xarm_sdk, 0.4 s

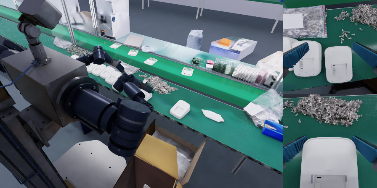R 593 -89 55, 67 -6 -74, -8 -100 1, 89. L 605 175 110, 57 -8 -82, -13 -99 0, 92. Camera -248 -624 856, 62 44 -65, 58 -82 0
right.set_servo_cartesian([592.5, -88.9, 54.7, 179.1, -42.3, -4.2])
right.set_gripper_position(825)
left.set_servo_cartesian([605.1, 175.2, 109.7, 179.7, -35.1, -7.1])
left.set_gripper_position(850)

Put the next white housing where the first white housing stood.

right.set_servo_cartesian([602.5, 26.6, 72.9, 180.5, -44.7, 14.2])
right.set_gripper_position(642)
left.set_servo_cartesian([605.2, 175.0, 109.9, 179.7, -35.1, -7.0])
